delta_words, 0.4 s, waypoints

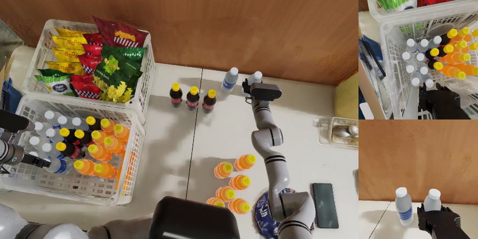R 305 908 443, 8 53 84, 100 0 -10, 54. L -459 811 109, 0 100 0, 94 0 -35, 42. Camera 1008, 0 95 30, 100 0 0

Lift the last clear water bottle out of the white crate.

R close 41 L right 1 down 28 tipaway 0 open 1
